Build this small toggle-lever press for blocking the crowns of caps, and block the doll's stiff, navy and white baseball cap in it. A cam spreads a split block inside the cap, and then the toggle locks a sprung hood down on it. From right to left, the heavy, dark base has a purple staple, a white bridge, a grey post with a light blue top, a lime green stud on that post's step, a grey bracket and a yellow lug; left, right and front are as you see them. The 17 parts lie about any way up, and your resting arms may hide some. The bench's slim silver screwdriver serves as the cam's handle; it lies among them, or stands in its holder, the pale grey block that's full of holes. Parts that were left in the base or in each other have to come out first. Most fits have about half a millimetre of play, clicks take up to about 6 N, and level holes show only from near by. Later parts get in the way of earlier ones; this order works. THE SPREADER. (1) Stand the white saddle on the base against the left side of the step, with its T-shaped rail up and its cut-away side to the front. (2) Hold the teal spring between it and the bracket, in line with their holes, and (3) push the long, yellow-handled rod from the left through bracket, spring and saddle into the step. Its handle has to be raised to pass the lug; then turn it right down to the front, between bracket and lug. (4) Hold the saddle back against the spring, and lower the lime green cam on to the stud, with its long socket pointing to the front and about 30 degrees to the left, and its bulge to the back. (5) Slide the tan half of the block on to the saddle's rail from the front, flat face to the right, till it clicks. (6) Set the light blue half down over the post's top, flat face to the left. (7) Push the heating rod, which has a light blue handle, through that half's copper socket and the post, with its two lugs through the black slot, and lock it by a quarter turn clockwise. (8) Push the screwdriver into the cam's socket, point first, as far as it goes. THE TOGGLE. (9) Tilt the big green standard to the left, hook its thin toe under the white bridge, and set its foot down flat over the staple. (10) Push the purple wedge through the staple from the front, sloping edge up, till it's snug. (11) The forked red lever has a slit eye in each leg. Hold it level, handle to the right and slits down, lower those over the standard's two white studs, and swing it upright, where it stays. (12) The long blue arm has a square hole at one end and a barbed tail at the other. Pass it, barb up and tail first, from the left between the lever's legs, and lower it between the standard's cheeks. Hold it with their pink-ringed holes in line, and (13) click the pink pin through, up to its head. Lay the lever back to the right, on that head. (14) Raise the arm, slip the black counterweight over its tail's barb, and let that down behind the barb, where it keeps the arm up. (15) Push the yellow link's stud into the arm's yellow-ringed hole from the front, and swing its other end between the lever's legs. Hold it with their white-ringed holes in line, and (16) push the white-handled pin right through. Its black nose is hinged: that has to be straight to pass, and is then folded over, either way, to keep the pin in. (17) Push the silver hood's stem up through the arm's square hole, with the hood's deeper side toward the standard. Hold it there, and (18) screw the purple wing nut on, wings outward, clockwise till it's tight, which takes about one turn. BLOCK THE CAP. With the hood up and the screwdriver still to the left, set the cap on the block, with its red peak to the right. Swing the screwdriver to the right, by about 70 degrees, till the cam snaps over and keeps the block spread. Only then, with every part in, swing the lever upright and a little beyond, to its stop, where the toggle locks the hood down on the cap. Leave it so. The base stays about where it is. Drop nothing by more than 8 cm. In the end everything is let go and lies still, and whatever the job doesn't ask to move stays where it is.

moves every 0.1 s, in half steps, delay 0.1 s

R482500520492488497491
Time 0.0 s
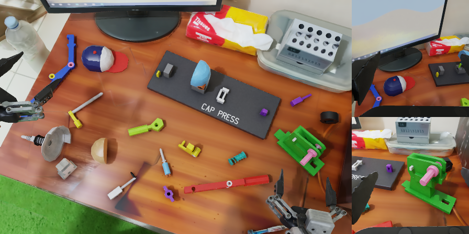C572 R570677280519526595598499481092e544655120 L442641324555524580583498444092e371643181

R467500540484474492491
R461490553483468490493
R463490552483468490500
R459492553483468490500
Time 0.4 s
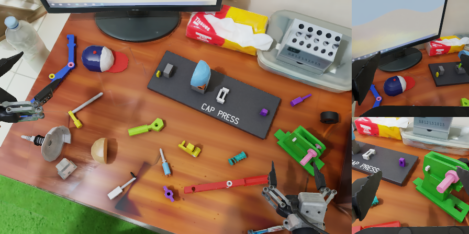C572 R564678287504537593600493498084e555657126 L442641324555524580583498444092e371643181

R460494555483470490500
R456496557483470490500e607502599
R453496560483468490500e632478610
R475496538490480491500
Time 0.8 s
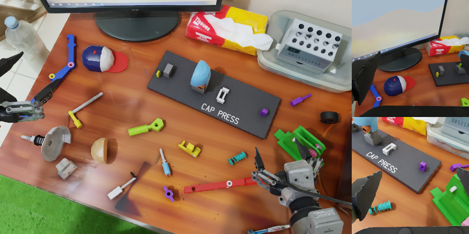C572 R553678299485551585596488525084e578657146 L442641324555524580583498444092e371643181

R479498539490482491500
R461504546484476492500
R483500537488482487500e615408596
R481504538489480489500
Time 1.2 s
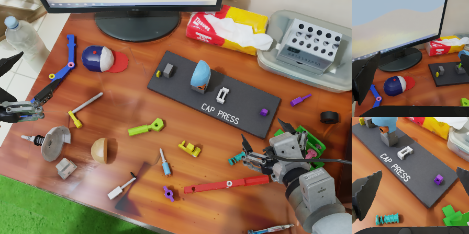C572 R548677305477557579592486537084e599646163 L442641324555524580583498444092e371643181

R461506548484474492500
R479498543490482491500e554420599
R483498544489482489500
R465506547483476490500
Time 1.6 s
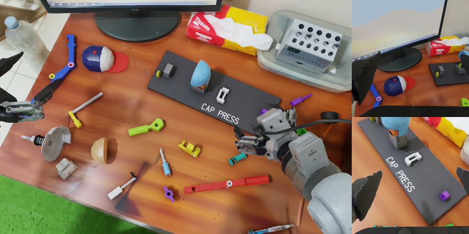C572 R540679313468567567584487553084e611629185 L442641324555524580583498444092e371643181

R478494546490482491500
R481498544490482491500
R466506549484474492500e492422611
R478496541491482493500
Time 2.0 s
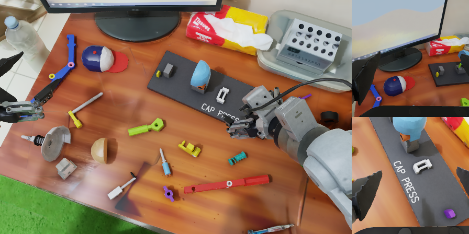C572 R532679322461575554573489568084e612617204 L442641324555524580583498444092e371643181

R487496542490484491500
R471506540483476490500
R477494540491484493500e474440578
R489498537491486493500e472432568
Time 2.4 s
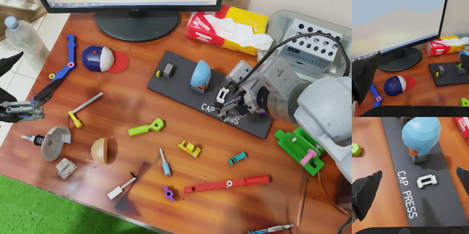C572 R527679328458580543563491577084e608608220 L442641324555524580583498444092e371643181

R489506531487482490500
R483498537490482491500
R491498532491486495500
R494500526492490497500e463450547
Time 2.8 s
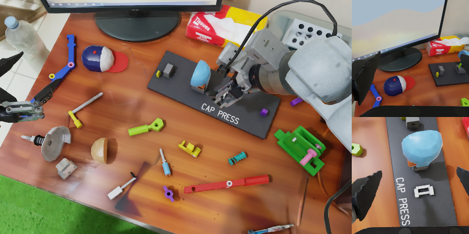C572 R523679334457585530552496585084e601597233 L442641324555524580583498444092e371643181

R494498522494492496500e467450540
R499498518497492493500
R497500514496494495500
R493500514495494498500
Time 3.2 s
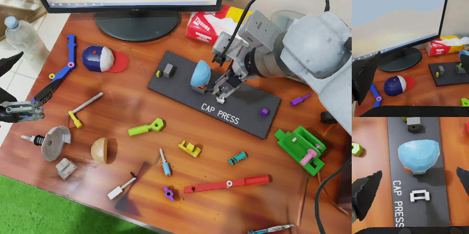C572 R522679337458587524547498588084e595590240 L442641324555524580583498444092e371643181

R493498516497494497500e468468528
R497498514498496496500e473466524
R503500507
hold
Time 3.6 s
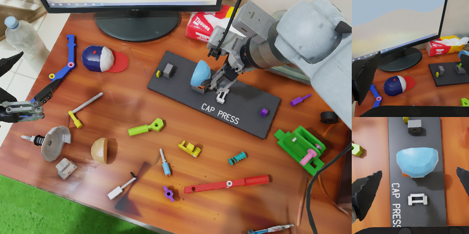C572 R521679339458588521544499590084e590587244 L442641324555524580583498444092e371643181

hold
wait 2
R487520505501498502500
R480538508
R482540503
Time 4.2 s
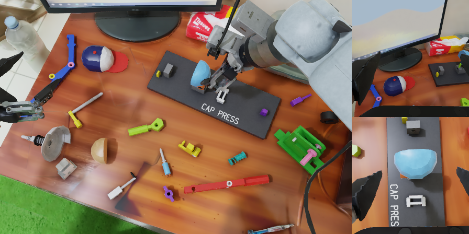C572 R519681340458588522543499590084e589588245 L442641324555524580583498444092e371643181

R488534503
R490528506
R489528505e484502513
R492522506e485496511
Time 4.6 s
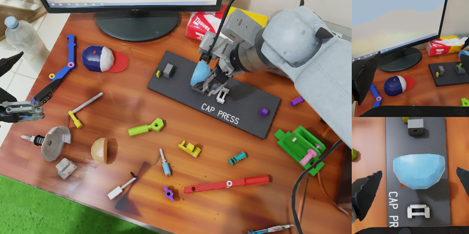C572 R516687341457588521543499590084e587591247 L442641324555524580583498444092e371643181

R498516505
R498512505
R494514502
R492518501
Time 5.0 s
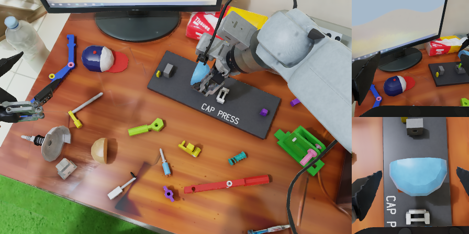C572 R515690342458588521543499590084e584591249 L442641324555524580583498444092e371643181

R493516503
R496510502
R500506500
hold
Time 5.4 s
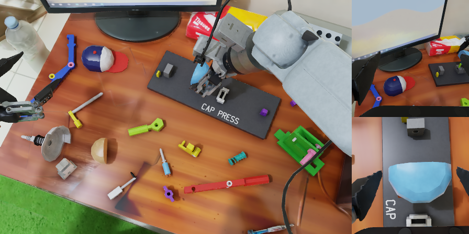C572 R514692342457588521543499590084e583593250 L442641324555524580583498444092e371643181

hold
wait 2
R502500499500500500460
R502500499500500500460
R500500500500500500460
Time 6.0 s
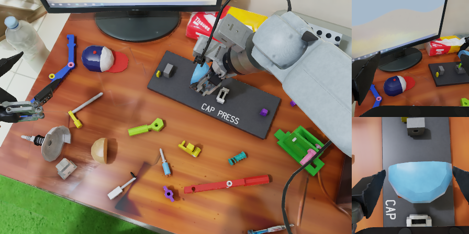C572 R514692342457588521543499590064e583593250 L442641324555524580583498444092e371643181

R500500500500500500460
R500500500500500500460
R500500500500500500460
hold
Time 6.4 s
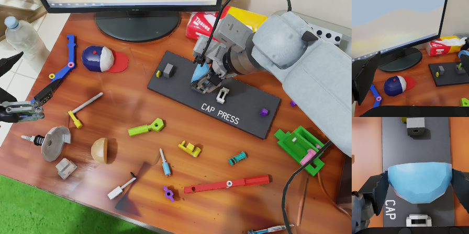C572 R514692342457588521543499590064e583593250 L442641324555524580583498444092e371643181

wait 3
R500492500
R500484500
R501472502
R501464502
R501460502
R501460502
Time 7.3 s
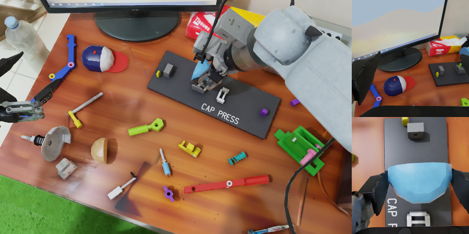C572 R514687342458588521543499590064e584590249 L442641324555524580583498444092e371643181

R501474502
R496486502e498484501
R496496500e496488502
R498496501
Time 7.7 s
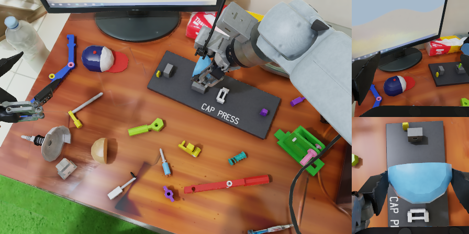C572 R514684342458588521544499590064e584588249 L442641324555524580583498444092e371643181

R498496501
R496496502
R499496503
R498496501
hold
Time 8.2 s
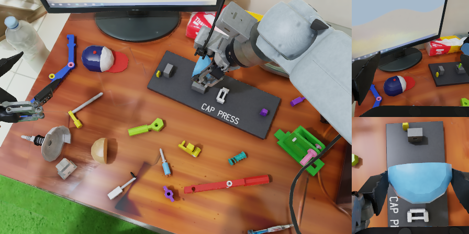C572 R514684342458588521543499590064e584587249 L442641324555524580583498444092e371643181

hold
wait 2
R527504487
R553506472498500501490
R563506470
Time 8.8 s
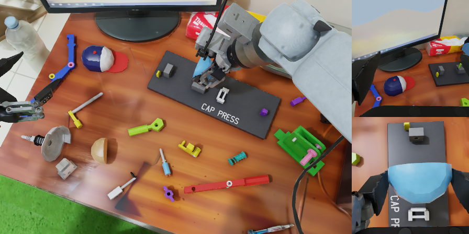C572 R518684340457588521543500590064e587586247 L442641324555524580583498444092e371643181

R560506471
R558506468496500502490
R559506469
R559512469
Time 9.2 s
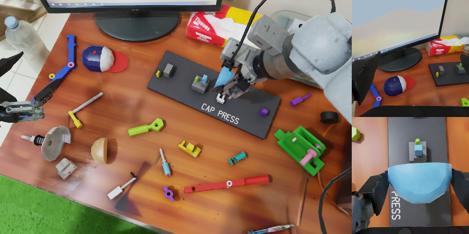C572 R530685334457588520544502590064e594586241 L442641324555524580583498444092e371643181

R558518468
R551518471498500501490
R533534480
R520550485
